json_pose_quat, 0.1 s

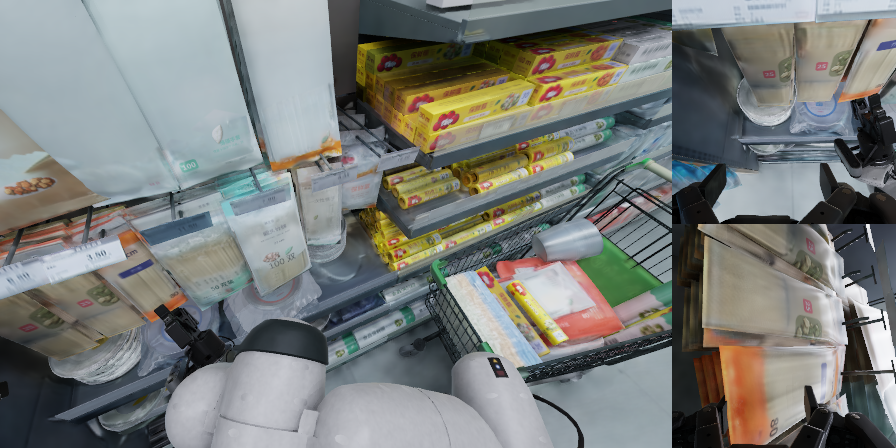R 516 164 245, 65 35 67, -69 -9 71, 65. L 353 352 407, 50 -1 -86, -2 -100 0, 89. Camera 68 -83 856, 62 -27 -74, -41 -91 -1
{"right": {"position": [0.516, 0.164, 0.245], "rotation": [0.566, 0.162, 0.369, 0.719], "gripper": 0.065}, "left": {"position": [0.353, 0.352, 0.407], "rotation": [0.004, 0.965, -0.009, 0.261], "gripper": 0.089}}

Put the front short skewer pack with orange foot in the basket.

{"right": {"position": [0.490, 0.164, 0.246], "rotation": [0.602, 0.137, 0.331, 0.713], "gripper": 0.050}}
